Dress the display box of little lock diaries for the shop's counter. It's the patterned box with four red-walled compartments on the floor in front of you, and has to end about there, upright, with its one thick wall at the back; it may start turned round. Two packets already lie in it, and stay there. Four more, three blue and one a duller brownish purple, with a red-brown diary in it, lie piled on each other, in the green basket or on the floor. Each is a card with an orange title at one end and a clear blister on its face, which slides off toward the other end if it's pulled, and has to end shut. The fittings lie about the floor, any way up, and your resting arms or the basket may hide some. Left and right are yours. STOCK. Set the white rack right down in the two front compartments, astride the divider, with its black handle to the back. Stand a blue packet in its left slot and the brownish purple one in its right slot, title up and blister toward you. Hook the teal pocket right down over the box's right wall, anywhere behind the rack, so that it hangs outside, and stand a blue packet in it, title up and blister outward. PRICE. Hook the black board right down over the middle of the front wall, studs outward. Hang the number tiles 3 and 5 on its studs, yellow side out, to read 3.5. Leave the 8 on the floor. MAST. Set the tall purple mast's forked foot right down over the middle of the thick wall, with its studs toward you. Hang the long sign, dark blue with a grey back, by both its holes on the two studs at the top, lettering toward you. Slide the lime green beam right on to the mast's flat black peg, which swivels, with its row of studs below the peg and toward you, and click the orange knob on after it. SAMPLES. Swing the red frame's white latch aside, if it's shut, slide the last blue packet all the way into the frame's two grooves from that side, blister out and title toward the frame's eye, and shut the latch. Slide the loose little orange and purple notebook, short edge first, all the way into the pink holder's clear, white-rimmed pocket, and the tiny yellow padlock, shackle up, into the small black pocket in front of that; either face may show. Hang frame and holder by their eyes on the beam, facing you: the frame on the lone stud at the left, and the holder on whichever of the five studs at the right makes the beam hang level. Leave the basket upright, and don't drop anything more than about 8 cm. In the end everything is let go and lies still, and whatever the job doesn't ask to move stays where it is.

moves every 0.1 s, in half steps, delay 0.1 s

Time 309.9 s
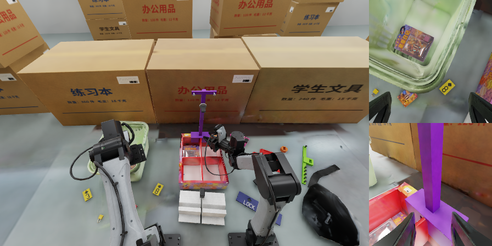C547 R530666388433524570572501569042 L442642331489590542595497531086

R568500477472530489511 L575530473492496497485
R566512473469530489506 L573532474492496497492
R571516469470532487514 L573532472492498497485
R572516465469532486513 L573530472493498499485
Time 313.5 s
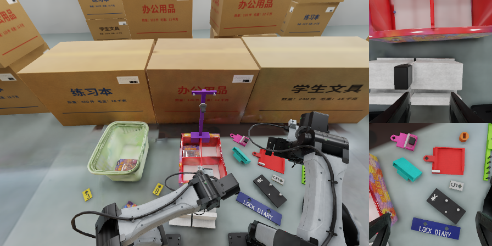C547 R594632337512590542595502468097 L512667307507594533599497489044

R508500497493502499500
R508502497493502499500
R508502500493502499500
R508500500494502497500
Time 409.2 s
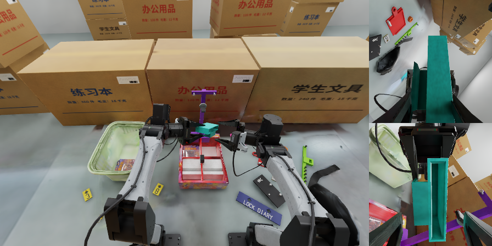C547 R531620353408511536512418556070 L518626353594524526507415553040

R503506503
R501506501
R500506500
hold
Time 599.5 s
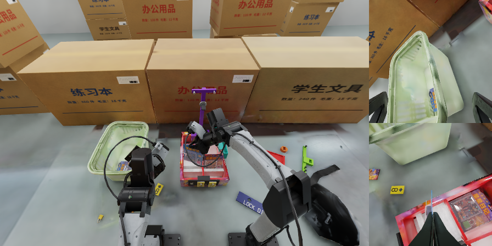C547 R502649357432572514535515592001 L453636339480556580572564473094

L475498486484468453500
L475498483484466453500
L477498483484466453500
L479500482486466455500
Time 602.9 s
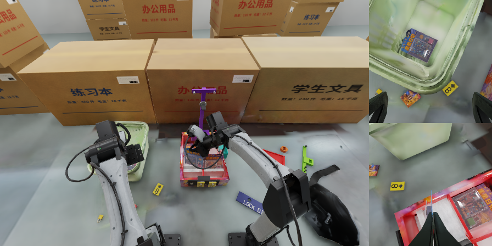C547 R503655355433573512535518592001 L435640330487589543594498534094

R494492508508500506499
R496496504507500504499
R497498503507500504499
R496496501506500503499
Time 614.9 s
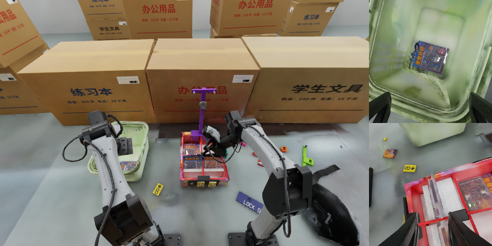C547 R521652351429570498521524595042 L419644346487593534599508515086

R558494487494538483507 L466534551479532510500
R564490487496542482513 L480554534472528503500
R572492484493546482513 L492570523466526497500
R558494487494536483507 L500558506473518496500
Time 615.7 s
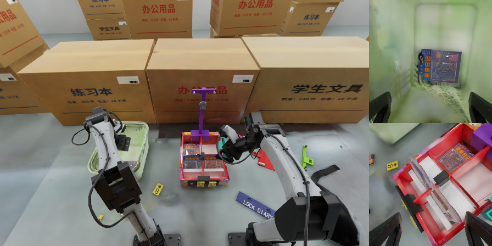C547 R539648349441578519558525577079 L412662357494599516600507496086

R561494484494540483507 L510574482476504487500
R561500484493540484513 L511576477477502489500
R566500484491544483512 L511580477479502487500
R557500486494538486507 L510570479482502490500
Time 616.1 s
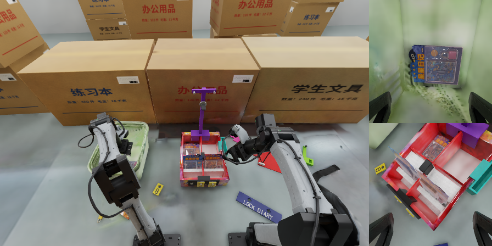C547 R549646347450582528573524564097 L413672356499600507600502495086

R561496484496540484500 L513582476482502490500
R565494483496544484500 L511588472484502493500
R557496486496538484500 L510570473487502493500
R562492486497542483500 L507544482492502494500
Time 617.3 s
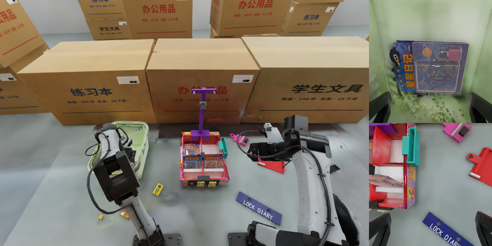C547 R579639341488591540599512503097 L414686352503600499600497494086

R559476486500540483500 L503504497
R557478489500538483500 L501502499
R559476489501538484500
R547482493501530487500
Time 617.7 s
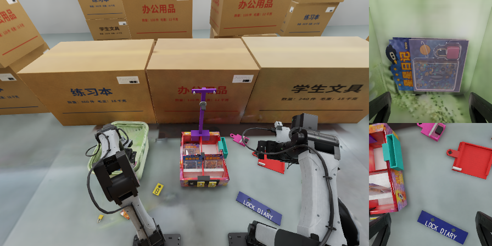C547 R586636339498591541599508487097 L414686352503600498600496494086

R542486494501526487500
R538486496500524486500
R538484496500524486500
R538484496501522487500
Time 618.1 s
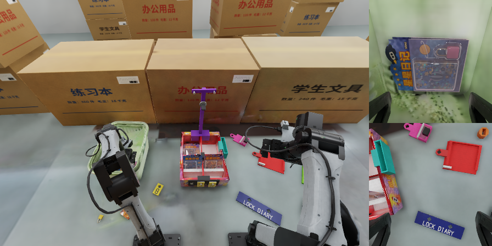C547 R590635338503592540598506479097 L414686352504600498600496494086

R537486494501522487500
R533488496501518487500
R531486497501518487500
R531484497503518489500
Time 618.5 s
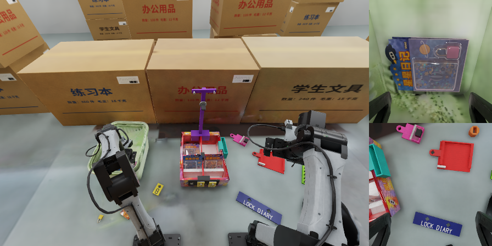C547 R592634337507592539596504473097 L414686352504600498600496494086

R530486499503516489500
R525488500504514490500
R520490500504510490500
R520492500504510490500
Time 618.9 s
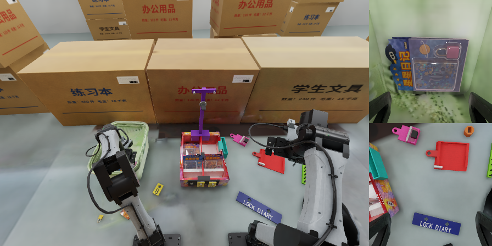C547 R593633337508592538595504470097 L414686352504600498600496494086

R520492500504510490500
R520492500504510490500
R516492501504508490500
R511492503504504493500
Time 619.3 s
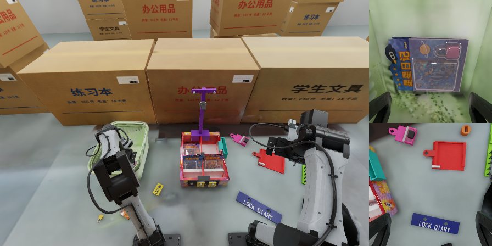C547 R595633337511592537594502467097 L414686352504600498600496494086

R507492504506502494500
R503494503
R500496500
hold
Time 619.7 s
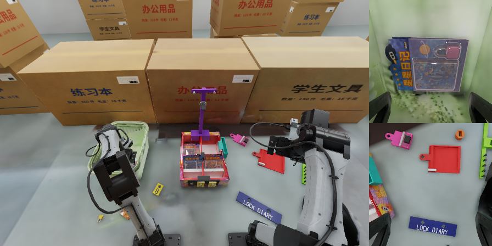C547 R596631337515590540594500466097 L414686352504600498600496494086

R497504500
R497506500
R497506500
R499504501
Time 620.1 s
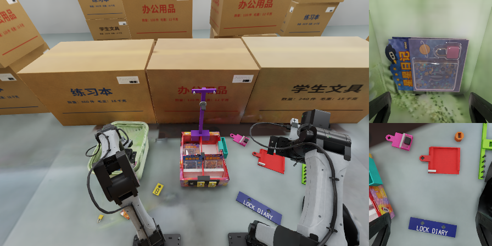C547 R596631337515590540594500466097 L414686352504600498600496494086

hold
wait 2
L504522504503502500500
L506538506506502500500
L507542507506502500500
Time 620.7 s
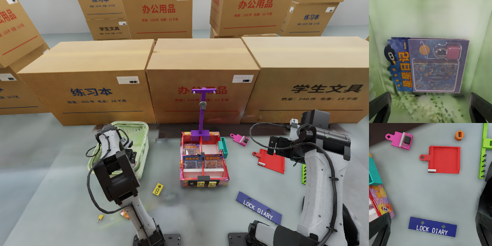C547 R596632337515591540594500466097 L415690351504600497600496494086

L501532510507502501500
L500522514508502503500
L503522511507502501500
L504520510
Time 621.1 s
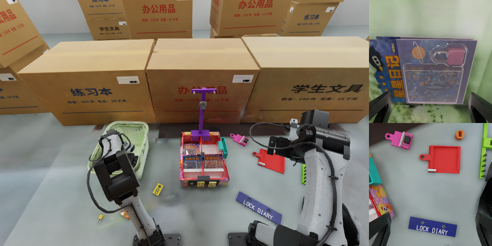C547 R596632337514591539594500466097 L416696350504600497600496494086

L504516510
L503514511
L504514510
L504514510
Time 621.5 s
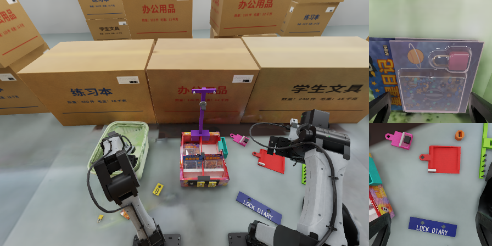C547 R596632337515591540594500466097 L416698350503600498600496494086

L504514507501502499500
L504510507
L504506507
L504506507
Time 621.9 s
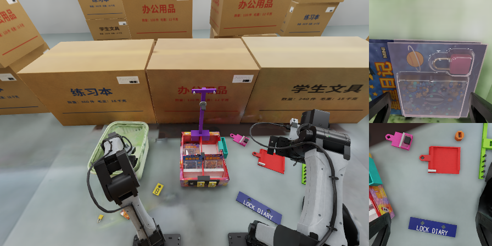C547 R596632337515591540594500466097 L416699350503600499600497494086

L504506507
L504506507
L504506507
L504504507
L504500507
L504498507
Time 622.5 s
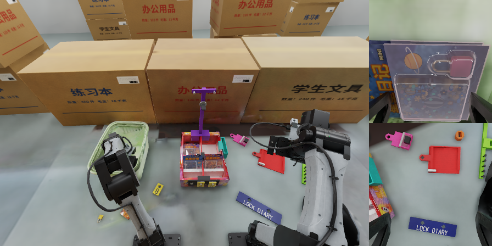C547 R596632337515591540594500466097 L416700350504600498600496494086

L501496507
L500496506
L499496504
L499498504
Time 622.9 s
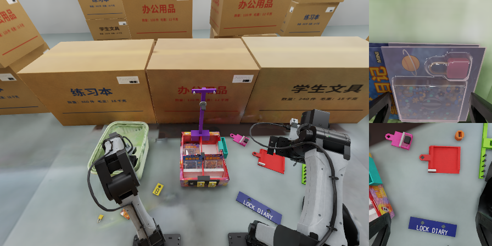C547 R596632337514591540594500466097 L416700350504600498600496493086

hold
hold
hold
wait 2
R490506493500488489500 L506500489494500497470
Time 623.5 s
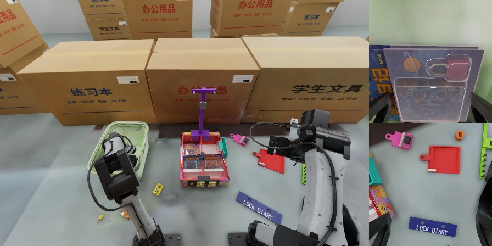C547 R596632337514591540594500466097 L416700351504600499600496493086

R482510484499476476500 L511500477492500494470
R473514476499466467495 L511470477492500494484
R473510473503460463495 L510440482493500496489
R476508476504460462493 L508414489496498499489
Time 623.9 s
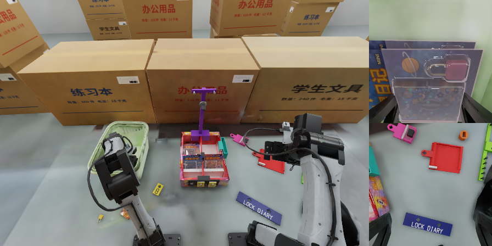C547 R591634334518590540597490480093 L417698349506600496600494493067

R476510479504458462500 L508400494499498499489
R475510483503458463494 L508396497501498501490
R476510484504458465500 L508392503506500503490
R489504492504472473500 L511416497
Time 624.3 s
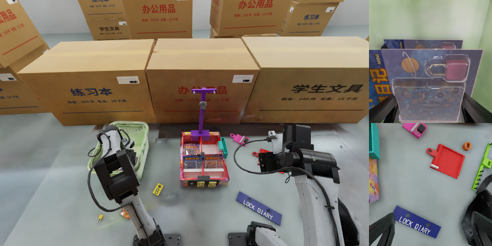C547 R584636329522586545597474503086 L416686353505600498600495492067

R487506490504470473495 L510414496508498506490
R482506490504468473495 L510408493513496510490
R472512486504460470494 L504392504523496514490
R472508483506458469500 L500378511530496518490
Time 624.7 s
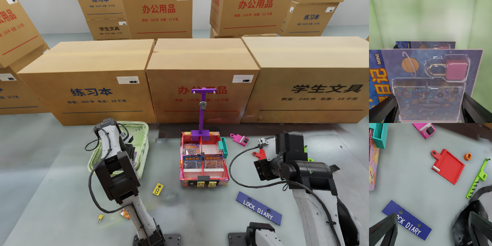C547 R579637327523584550591463520080 L416676355502600502600498491067

R486504492507472476500 L499402507524496516490
R486504492507472476500 L507408490521496513490
R482504493507468476500 L516414473518496510490
R472506489507460473492 L530406462514492503490
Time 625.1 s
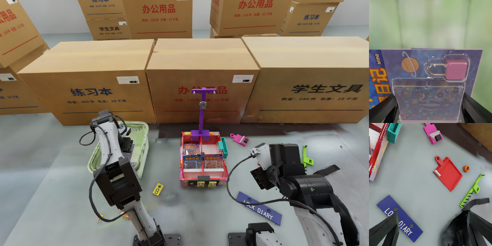C547 R574637323522579557581453535078 L416664356497599513600505491067

R473506490507460473492 L542400458511488497490
R483504494507472479500 L540420466506488494490
R484504496508472480500 L549426482508480489490
R482504496508470480500 L558430490510472482490
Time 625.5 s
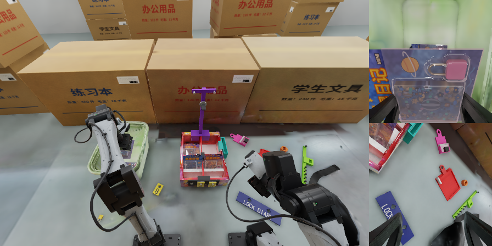C547 R569638320518576562568445548071 L421652353497598517600504496067

R483504497508474483500 L551440494508472483490
R483502497510476484492 L564454484508470480490
R484502499510476484492 L575474470504470476490
R482502496511472486500 L588476463504468473490
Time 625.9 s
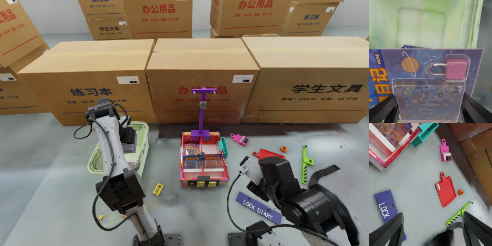C547 R565638318513574566555439557064 L430645354503598521600495507067

R482502496511472486500 L596470460506468475490
R480500497511472486500 L598466462507466473490
R479500499511472486500 L598474462504466473490
R486500503511482489500 L569484470501472479490
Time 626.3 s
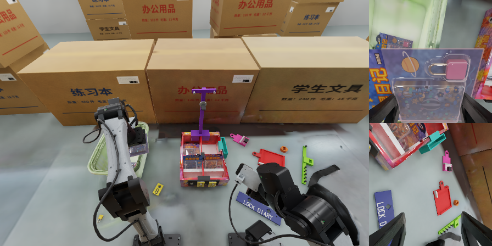C547 R561639316506571570541434563064 L445643349512596524597483519067

R487500501511482489492 L566490470499472479490
R484500501511480489492 L572494470496472476490
R482500499513476487500 L588496466494472475490
R486500500511482491500 L568490472499478479490
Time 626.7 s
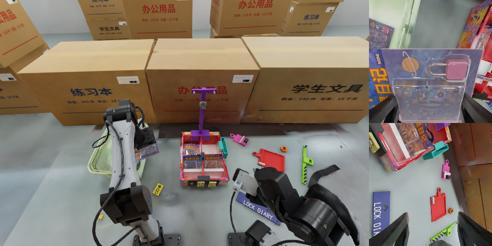C547 R558639315501569573528430566056 L457644346520595522592474529067

R484500501511480491500 L566490470496476479490
R482500501513478490500 L569494470491472477490
R476500499514474489500 L581500467486472475490
R472498497516470490494 L590502472484472473490
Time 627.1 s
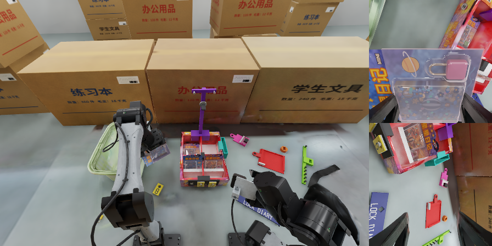C547 R554639313494566575516427566056 L469645343528594519586466538067

R473496499517472489494 L589500476483470472490
R477496500516476490500 L578498479484470476490
R475496500517474491500 L578498481486470475490
R473496501518474490500 L581500481483468475490
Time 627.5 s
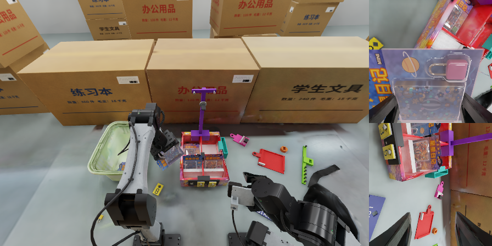C547 R550639311485563576501423564051 L483646340537592513578461550067

R473496501517474491500 L575500481484470476490
R466494500518472490500 L579498480483466475490
R465494499521472490500 L581500479482464473490
R467494499520474491500 L571496480484468476490
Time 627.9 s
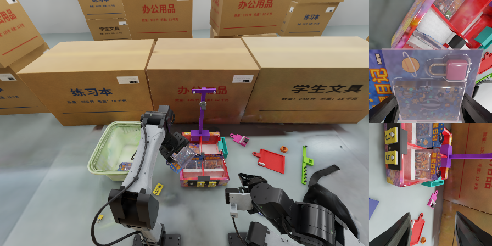C547 R544639309475560576485420558051 L496649338546589508567460563067

R466492500523474491500 L574494480480466475490
R462490501525474491500 L576494483476462473490
R466492503521478493500 L558494484482470479490
R460490503523478491500 L557494483479468479490
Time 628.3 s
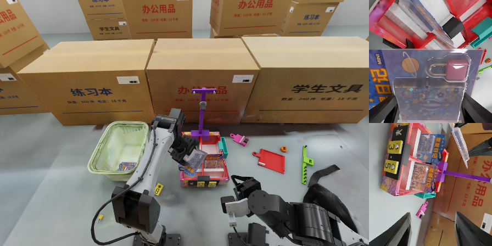C547 R538639307466555576470417547051 L509651335554584505554462575067

R456488504527478490500 L558494482473464479490
R441492500531472483500 L565496477466460477490
R436498502532472479500 L566494476463460477490
R452498506525482483500 L544492484473468482490
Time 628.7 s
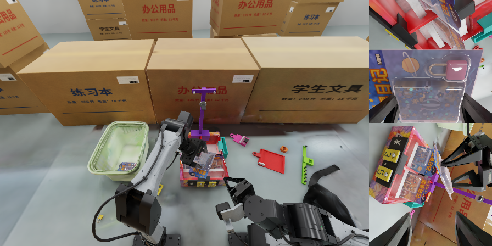C547 R531639305458550576457415532051 L519652332560580501539470587067

R459500507525488483500 L537490489473470484490
R462498507524488484500 L534492489473472484490
R460504506524488482500 L535494487473474484490
R472504509518492487500 L527498487477480489490
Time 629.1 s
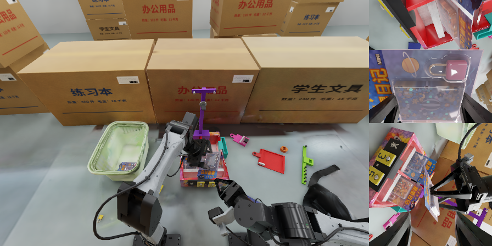C547 R525640305457547577446418520051 L525651331565576500525478594067

R476502507517494489500 L514496491486486492490
R479500507516496490500 L507496493492490494490
R477502509517498489500 L503498492494494497490
R477506509516498487500 L501500490494496497490
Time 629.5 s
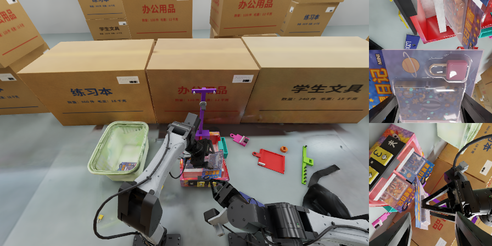C547 R522640306457545578440421512051 L527650331566575500520482596066

R480506509516498487500 L500500489
R480504509516498490500 L500498492
R487502507513498493500 L499494493
R492502506508500497500 L499490496
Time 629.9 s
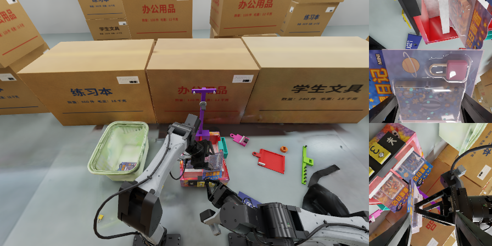C547 R519641306459544580434425507051 L527651330567575499519485597066

R496502504506500500500 L499492496
R499502504 L499494499
R499502504
R499504504
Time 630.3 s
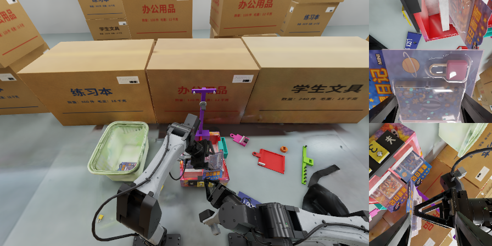C547 R519641306458543580433426505051 L527650330567574499519484597066

hold
hold
R501496501
R501496501
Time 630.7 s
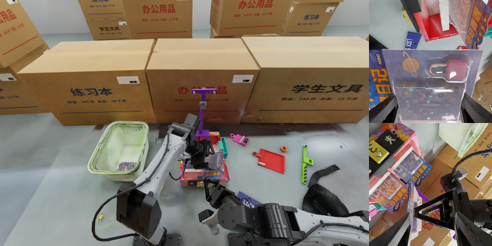C547 R518641307458542581434425505051 L527650330567574499519484597066

hold
hold
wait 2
R510510499
R517520497
